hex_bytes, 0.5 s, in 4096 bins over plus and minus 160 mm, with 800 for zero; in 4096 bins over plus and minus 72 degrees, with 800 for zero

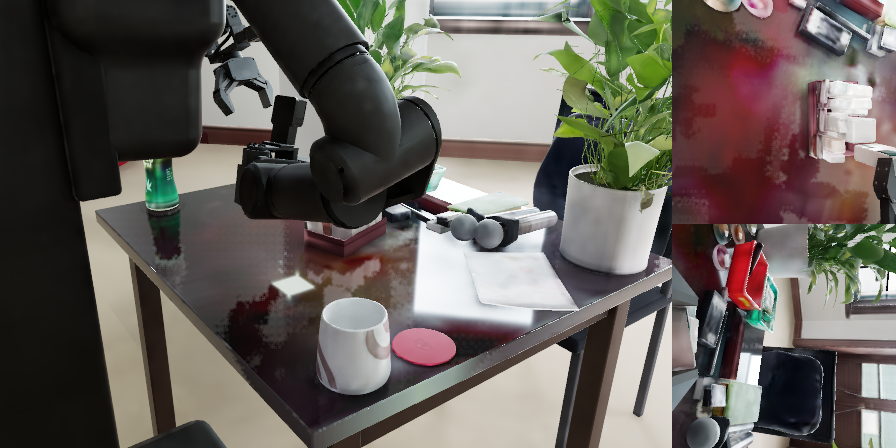R 2 316 1034, 60 21 77, 79 -1 -61, 47. L -180 262 1272, 33 90 -27, -62 -1 -79, 106. Camera 475, 0 37 93, 100 0 0

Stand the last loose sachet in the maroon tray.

6077FC88F7FB7FF8019C1800800800800800800004
